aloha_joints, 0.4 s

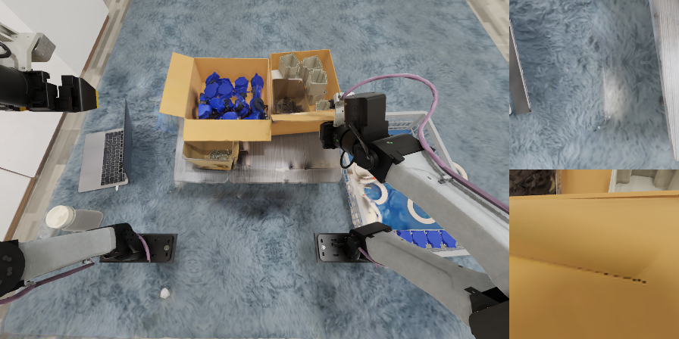R joints 16 65 40 -21 8 8, 315 -244 136, 71 5 -71, 9 -100 1, 12. L joints 13 77 97 -82 7 11, 278 352 300, 47 -2 -88, -2 -100 2, 94. Camera -7 -36 618, 38 1 -93, 0 -100 -1
[0.219, 1.351, 1.690, -1.438, 0.119, 0.200, 1.00, 0.287, 1.130, 0.697, -0.361, 0.145, 0.133, 0.13]

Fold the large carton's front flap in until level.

[0.219, 1.351, 1.690, -1.438, 0.119, 0.200, 1.00, 0.260, 1.288, 0.951, -0.426, 0.104, 0.089, 0.14]
